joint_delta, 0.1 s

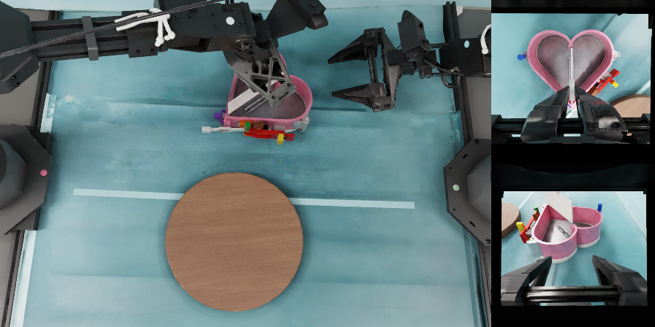R joints -62 21 52 -72 -68 17, 208 -159 68, -6 96 -28, 100 6 -1, 65. L joints 17 20 -8 7 63 -24, 166 -10 135, 17 -20 -96, -78 -62 0, 7. Camera -184 37 815, 27 -3 -96, 2 -100 4

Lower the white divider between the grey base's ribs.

R500500500500500500501 L501500505499497498493
